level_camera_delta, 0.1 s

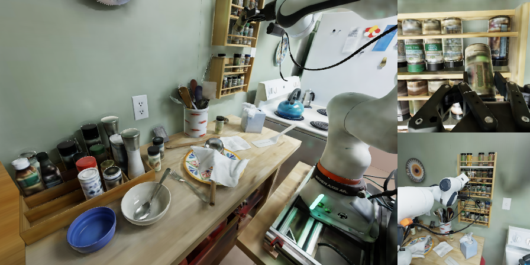R 235 -132 1010, -65 19 73, -75 -3 -66, 47. Camera 469, 3 47 88, 100 -6 0

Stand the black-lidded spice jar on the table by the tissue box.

R502500499499501499460
